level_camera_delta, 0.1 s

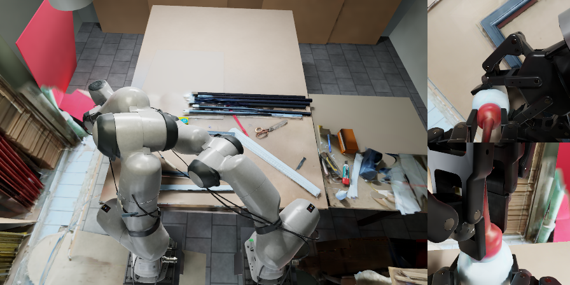R -447 1116 658, -89 44 14, 16 0 99, 53. L -442 1058 657, 0 100 0, 77 0 -64, 30. Camera 1169, 2 87 50, 100 -3 0

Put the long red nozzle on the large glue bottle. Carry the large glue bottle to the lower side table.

R500500499500500500460 L500494500500500500470
